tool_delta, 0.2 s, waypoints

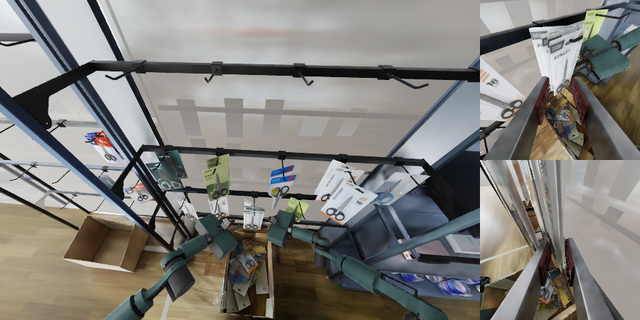R 107 806 334, -77 43 47, 52 -1 86, 14. L -24 679 267, 63 53 57, 68 -1 -74, 23. Base. Camera 1383, 0 73 68, 100 0 0

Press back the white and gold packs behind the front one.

R501501501500500500491 L500500500500500500499 B500500500
